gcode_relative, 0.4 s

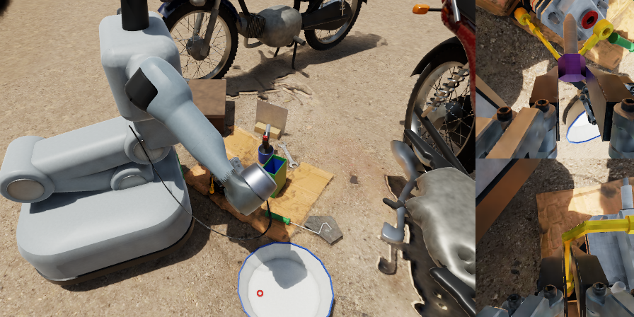R 171 -33 141, -35 74 -58, 91 42 -1, 6. L 148 72 241, 29 -53 -80, 86 -21 46, 19. Camera -20 -871 1109, 24 66 -71, 94 -35 0

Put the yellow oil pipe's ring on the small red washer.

T1 G91 G1 X-0.4 Y-0.1 Z-7.6 A0.0 B0.0 C0.0 S0.0
T2 G91 G1 X0.0 Y0.0 Z0.0 A0.0 B0.0 C0.0 S0.0
